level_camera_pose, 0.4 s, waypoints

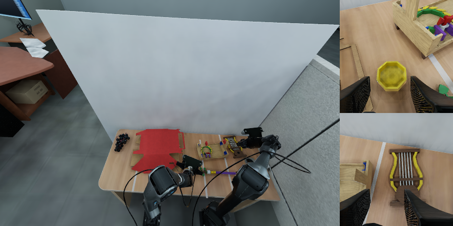R 485 751 467, -8 85 52, 99 1 13, 44. L 163 887 389, 27 66 70, 92 2 -38, 53. Camera 924, 2 72 69, 100 -3 0
R621688367492585552599501513044 L541722347527566570592502462053

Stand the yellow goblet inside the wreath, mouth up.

R621688367492585552599501513045 L543724351528565571593501463054
